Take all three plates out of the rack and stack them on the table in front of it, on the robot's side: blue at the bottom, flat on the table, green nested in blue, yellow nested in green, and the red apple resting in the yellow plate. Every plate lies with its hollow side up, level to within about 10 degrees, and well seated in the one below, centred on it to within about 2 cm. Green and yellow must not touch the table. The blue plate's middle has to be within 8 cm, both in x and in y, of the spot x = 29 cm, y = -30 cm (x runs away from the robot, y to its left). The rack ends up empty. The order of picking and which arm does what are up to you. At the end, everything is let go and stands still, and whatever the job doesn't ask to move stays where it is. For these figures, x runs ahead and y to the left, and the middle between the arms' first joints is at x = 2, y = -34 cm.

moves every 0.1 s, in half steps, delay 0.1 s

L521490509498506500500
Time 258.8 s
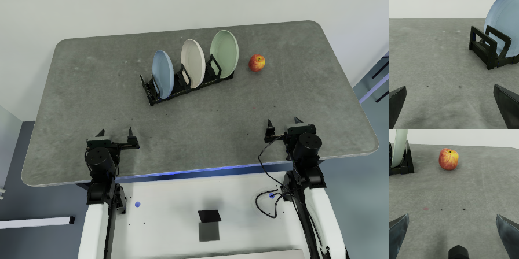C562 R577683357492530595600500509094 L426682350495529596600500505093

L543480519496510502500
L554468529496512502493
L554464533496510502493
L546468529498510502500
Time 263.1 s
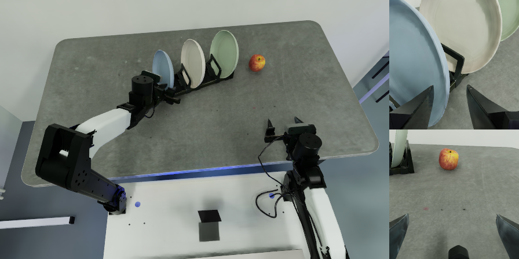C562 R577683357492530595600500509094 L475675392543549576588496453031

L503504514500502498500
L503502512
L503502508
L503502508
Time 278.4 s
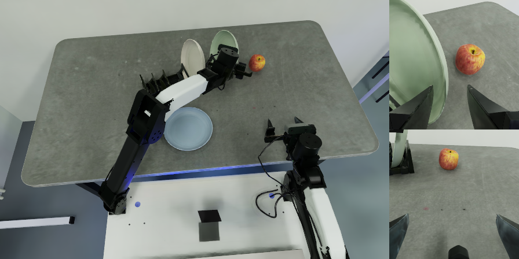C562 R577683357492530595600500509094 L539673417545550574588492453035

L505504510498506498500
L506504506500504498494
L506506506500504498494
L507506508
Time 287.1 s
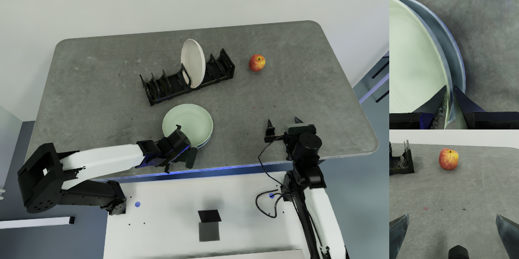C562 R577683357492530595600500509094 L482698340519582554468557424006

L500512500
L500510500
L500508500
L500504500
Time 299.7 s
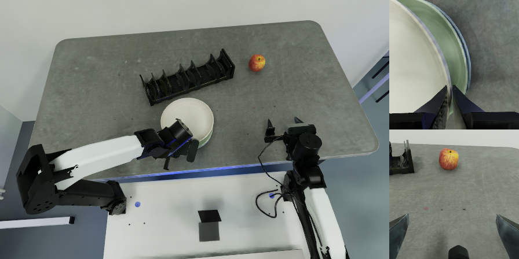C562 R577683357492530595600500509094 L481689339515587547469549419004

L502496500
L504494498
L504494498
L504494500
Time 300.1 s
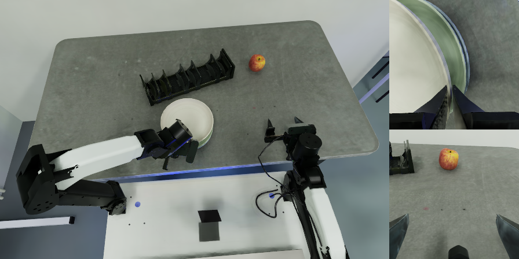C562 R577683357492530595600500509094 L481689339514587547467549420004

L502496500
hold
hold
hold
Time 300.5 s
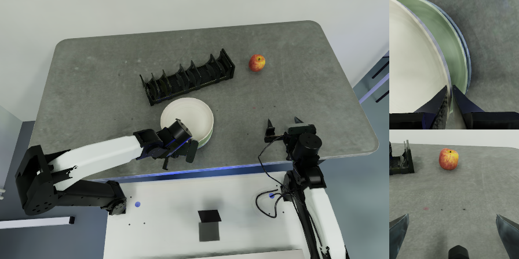C562 R577683357492530595600500509094 L481689339515587548468550420004

hold
L504510500496498502497
L506520500492498503497
L504526500492498505497
L502524500494498504497
L502520502496498504497
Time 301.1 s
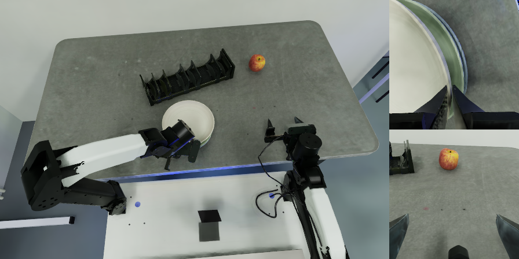C562 R577683357492530595600500509094 L482692339513589544467546417004

L500514500
L498514500
L498516500
L498516500
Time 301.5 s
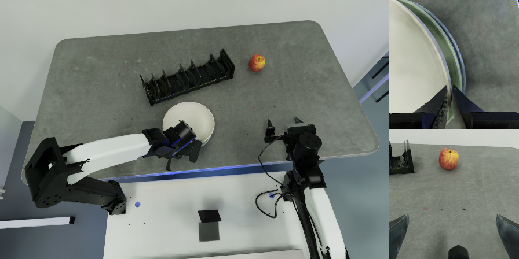C562 R577683357492530595600500509094 L482695339512589543467545417004

L498514500
L498512500
L498508498
L498506500
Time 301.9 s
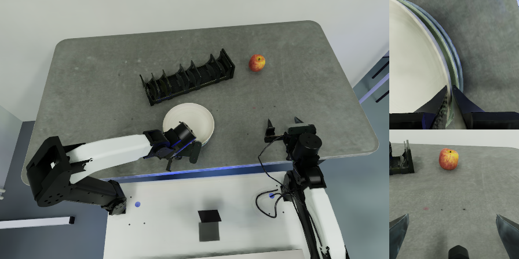C562 R577683357492530595600500509094 L482696339512589543468545417004

L498504500
L498504498
L498504498
L498504498
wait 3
R498500526492496498500 L498500498498500500514
R497498554484494497500 L498498498498500500507
R495480574486490495500 L498494496498500502513
R495472582490488495500 L496492494498500502507
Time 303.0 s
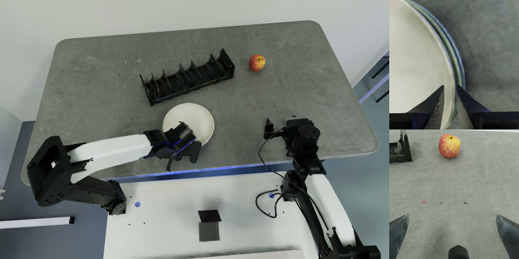C562 R577686362491541591599500510094 L482696339512589544468545417013

R495480576488488495500 L497492492500500500505
R493486574484488495500 L495486488498500500508
R493490574482488493500 L493480486498500502508
R495496574478488493500 L493476486498500502505
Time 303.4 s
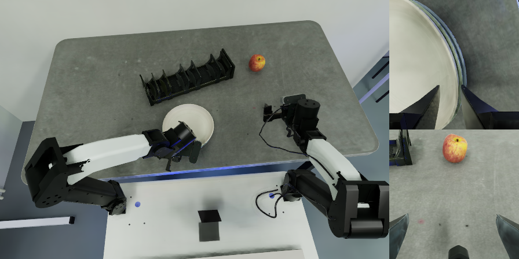C562 R576682377486551585598498517094 L482694338511589544468545417024

R497502544484492497500 L497484492
R497504542484494497500 L491478489500500500506
R494504556478492497500 L485468485500500500506
R495500572476490494500 L481460483
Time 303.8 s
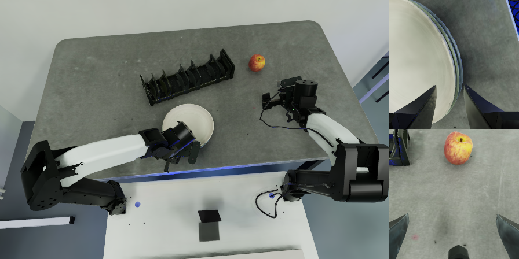C562 R576681391484562577597497523094 L481689336512590543468544416031

R495504542484492497500 L487476487
R494508538482490497500 L475476488500500502508
R492506556478490497500 L463470490500500500508
R493504572474488494500 L453462487
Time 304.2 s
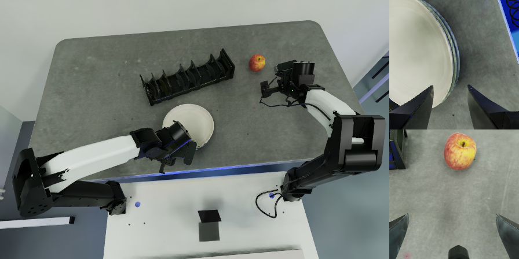C562 R576681400482569570596497527094 L477685334512589543468545416037

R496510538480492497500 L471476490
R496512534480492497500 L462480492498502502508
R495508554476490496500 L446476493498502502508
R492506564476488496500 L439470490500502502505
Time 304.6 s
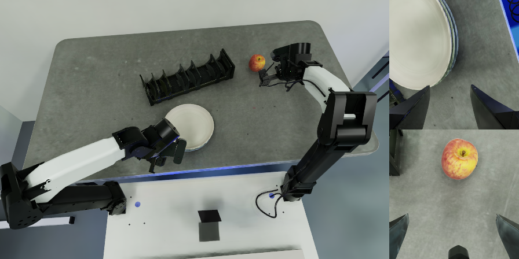C562 R575680411481577561595498532094 L470679333511589544469545416044

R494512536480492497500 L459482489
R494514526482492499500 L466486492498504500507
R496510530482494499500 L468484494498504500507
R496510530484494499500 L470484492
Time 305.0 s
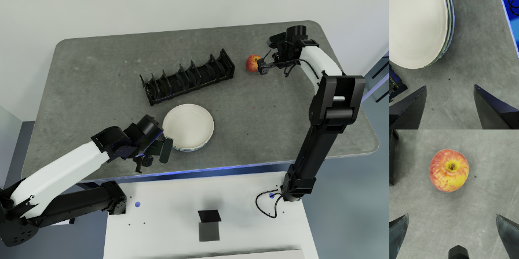C562 R575680421480583552593499537094 L461676332511589544469545416052

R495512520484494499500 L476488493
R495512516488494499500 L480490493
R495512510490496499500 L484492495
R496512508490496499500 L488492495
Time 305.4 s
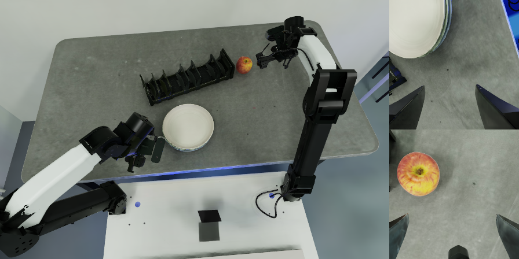C562 R575680427480587545592500540094 L456673332511589544469545416053

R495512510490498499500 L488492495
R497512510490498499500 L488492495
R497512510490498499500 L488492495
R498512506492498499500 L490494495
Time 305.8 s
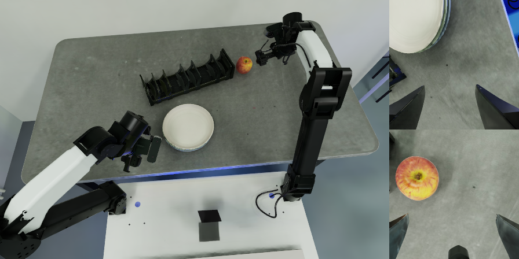C562 R574679429480588543591501541094 L454672332511589544469545416053

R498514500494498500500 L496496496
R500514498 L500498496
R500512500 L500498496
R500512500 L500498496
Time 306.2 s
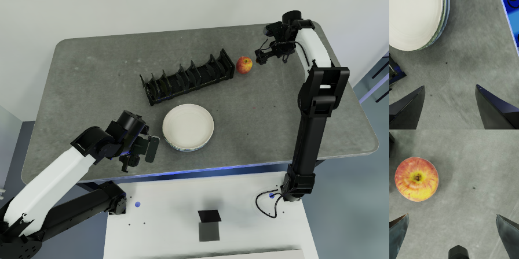C562 R574679430480589541591501541094 L453672331511589544468545416053

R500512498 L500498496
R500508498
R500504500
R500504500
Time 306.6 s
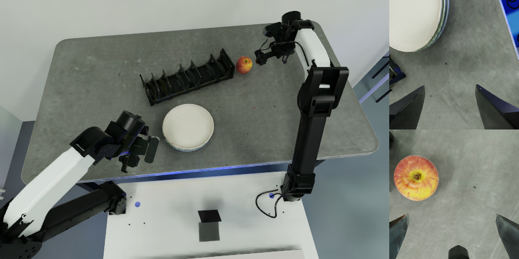C562 R574681430480589540591502541094 L453672331511589543468545417053

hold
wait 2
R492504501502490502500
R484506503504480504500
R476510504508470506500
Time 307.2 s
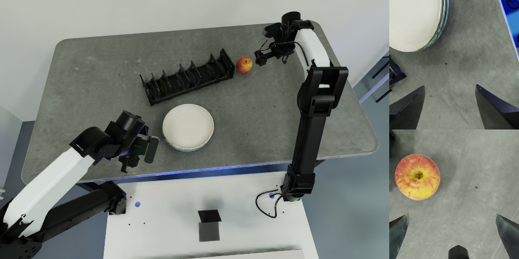C562 R573681430477589539589503546094 L453672331511589543468545417053

R472514506511464509500
R467516508511458509500
R467516508511456509500
R465516508511458509500
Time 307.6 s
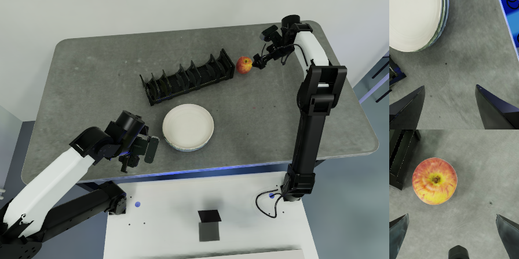C562 R568684431465586538577504564094 L453672331511589543468545417053

R465516508511460509500
R461526514509466509500
R459536515508474506500
R461540516504484504500
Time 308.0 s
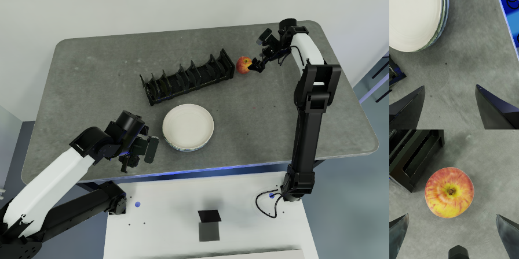C562 R563689434452581533561504579094 L453672331511589543468545417053

R467534516504492502500
R475526516
R481518513
R485518509
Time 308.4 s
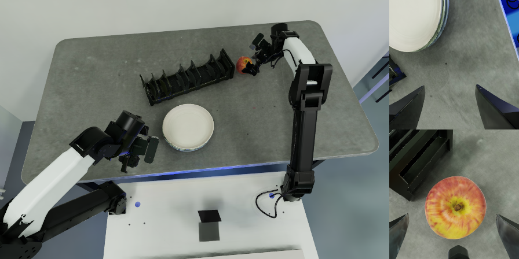C562 R557696436450580532556502583094 L453672331511589543468545417053

R488516507
R490514507
R490514507
R492514505
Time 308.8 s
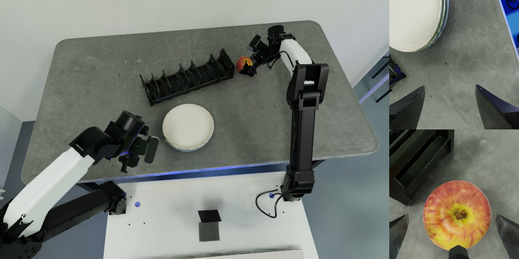C562 R555698437449580532556502583094 L453672331511589543468545417053

R492512505
R492510507
R494508506500502500460
R496504502500502500460
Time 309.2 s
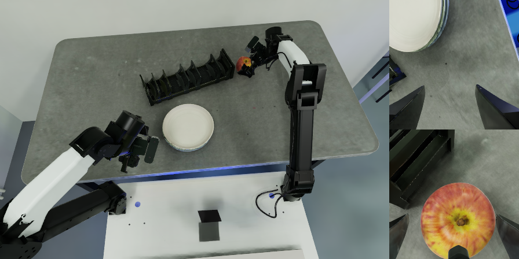C562 R554700438449580532556502583087 L453672331511589543468545417053

R498502502500502502467
R498502500498500502479
R498502500498500500480
R498502498498500500480
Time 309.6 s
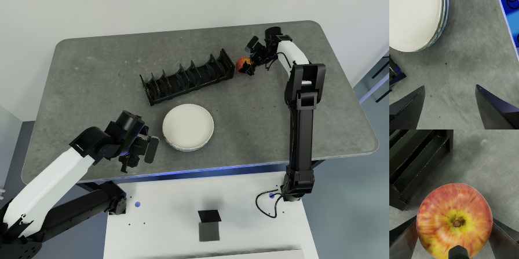C562 R554700439449580532556502583068 L453672331511589543468545417053

hold
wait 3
R503486488
R507470478
R513450457
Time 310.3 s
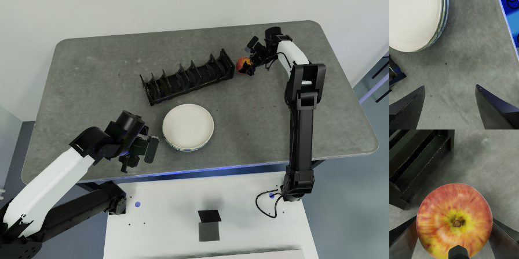C562 R554700436449581530556504583068 L453672331511589543468545417053

R516432445
R506432440
R496444440
R490458443
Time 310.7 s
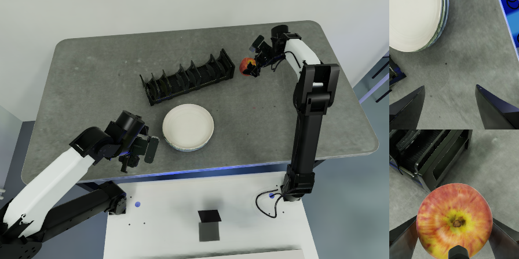C562 R555690426450581530557505582068 L453672331511589543468545417053

R477462448506500500490
R465464450506500500490
R459466453506500500490
R455472455506502500490
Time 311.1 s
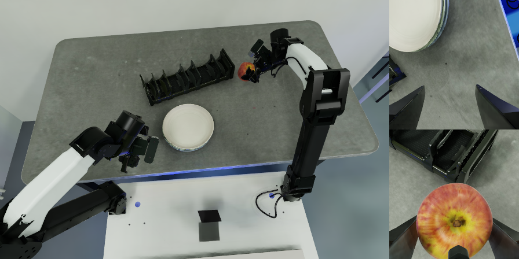C562 R550685414449581530556505583068 L453672331511589543468545417053

R449478457
R448480459506502500490
R467482476506502500490
R467484476506502500490
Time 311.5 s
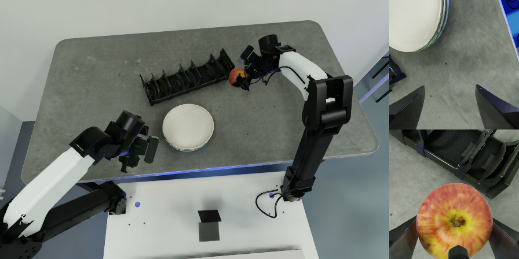C562 R539682404449581529555504583068 L453672331511589543468545417054

R458486467506504500490
R445486456
R464484474506502502490
R467486476506504500490
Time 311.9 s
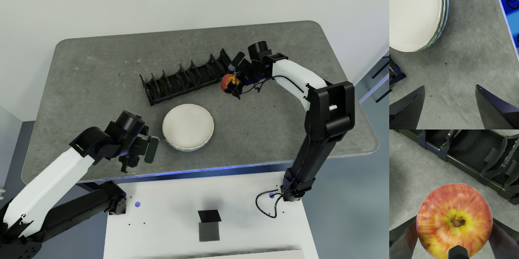C562 R532682397449581529555504583068 L453672331511589543468545417054

R460488467506504500490
R443486456
R461486476506502502490
R467486478506504502490
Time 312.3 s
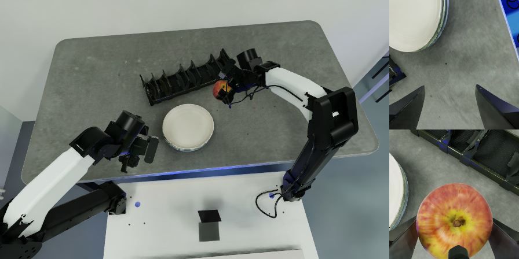C562 R522682388450581529555504584068 L453672331511589543468545417054

R458488469506504500490
R445486456
R463486476506502502490
R467486478506504502490
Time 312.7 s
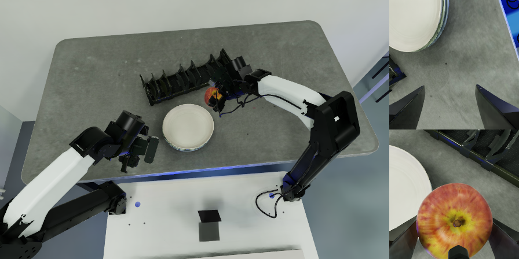C562 R514682380450582529554503584068 L453672331511589543468545417054

R458486469506504502490
R443486456506502504490
R461484476506504504490
R465488478506506502490
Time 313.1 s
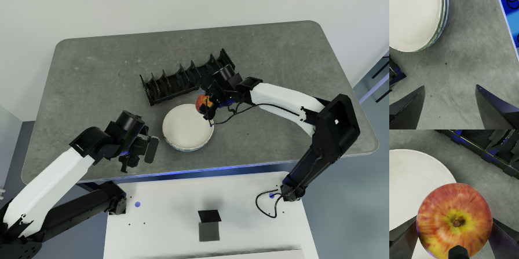C562 R505682372450582529554503584068 L453672331511589543468545417054

R458492469506504502490
R448494461506502504490
R452504467504504504490
R461512478506506502490
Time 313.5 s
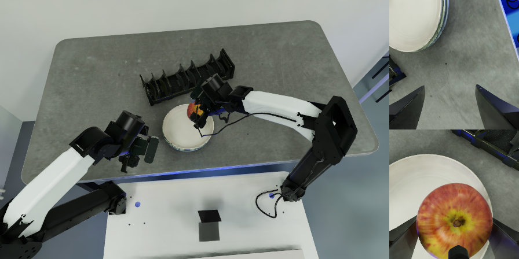C562 R497683364450581530554502584068 L453672331511589543468545417054

R467514480506504502490
R478504493506504504490
R484504499506504504490
R486508501504504504490
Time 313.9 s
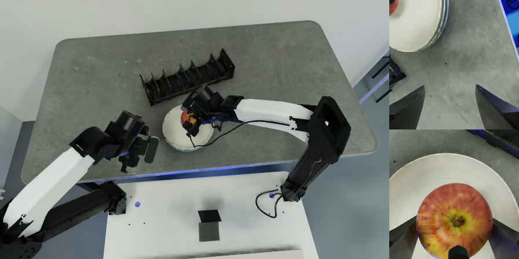C562 R493687360451581531555502583068 L453672331511589543468545417054

R486510499
R488506501504502502490
R492500503506502502490
R494500506506502502490
